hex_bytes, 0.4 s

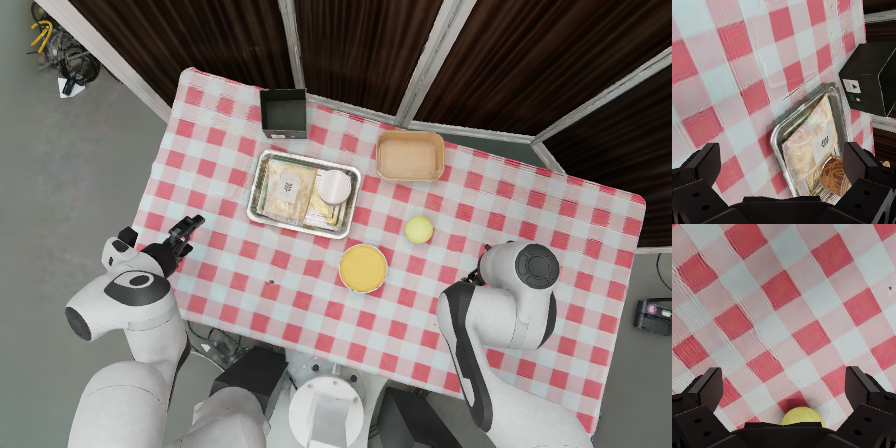R 316 1143 26, 1 100 2, -76 2 -65, 85. L -304 1153 102, 38 76 53, 44 -66 61, 85. Camera 1309, 0 99 11, 100 0 0

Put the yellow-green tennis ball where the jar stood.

7FD807806800800800016800800800800800800002
